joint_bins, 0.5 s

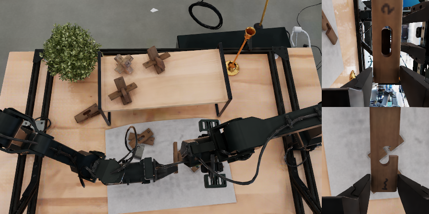R joints 14 100 87 -67 1 11, -72 -110 151, 0 16 -99, 100 3 1, 28. L joints -20 110 43 63 -25 -90, -107 -18 149, 8 -99 -9, -2 -9 100, 28. Camera -201 26 926, 35 -2 -94, -2 -100 1

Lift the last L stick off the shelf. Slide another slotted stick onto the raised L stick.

128 114 112 132 128 116 0 128 128 128 128 128 128 2
